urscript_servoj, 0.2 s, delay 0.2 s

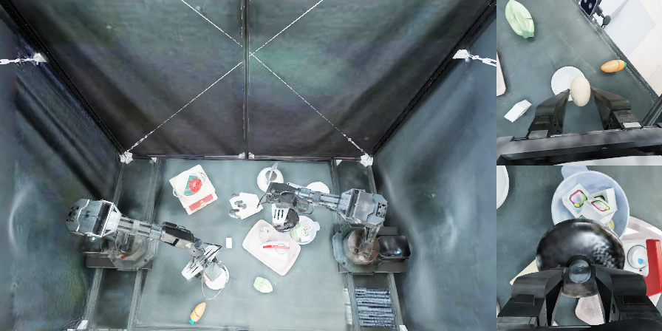R joints -23 13 12 4 86 167, 110 -161 95, -19 -32 -93, -97 18 13, 25. L joints -5 -2 40 -38 40 61, -117 137 81, -42 -24 -87, -72 68 16, 39. Camera -228 -13 1246, 45 0 -89, 1 -100 0
servoj([-0.3972, 0.2335, 0.2053, 0.0629, 1.4963, 2.9117]) # right
rq_move(151) # right
servoj([-0.0884, -0.0428, 0.7058, -0.6593, 0.6936, 1.0712]) # left
rq_move(93) # left

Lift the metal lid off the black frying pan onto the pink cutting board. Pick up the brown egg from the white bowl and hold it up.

servoj([-0.3665, -0.0596, 0.4279, 0.0205, 1.2429, 2.9542]) # right
rq_move(223) # right
rq_move(163) # left
